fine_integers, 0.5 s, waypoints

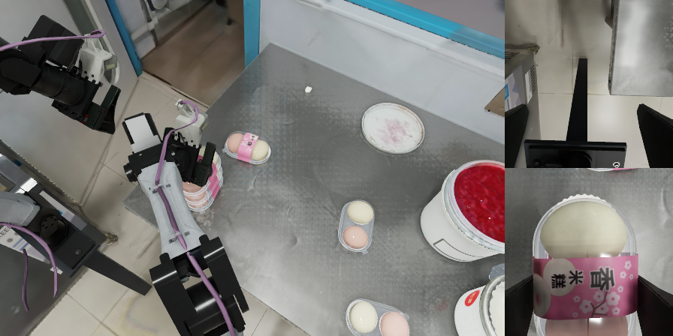R 318 78 136, 71 5 -70, 13 -99 5, 74. L 252 301 231, 44 1 -90, 4 -100 1, 87. Camera 63 -255 823, 41 27 -87, 55 -83 0
31789,7824,13639,-28858,-2148,-12184,7430,25227,30063,23054,30598,647,7023,8674

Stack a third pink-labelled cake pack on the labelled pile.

31764,7780,13787,-28877,-2159,-12174,8698,25202,30065,23043,30598,647,7023,8682
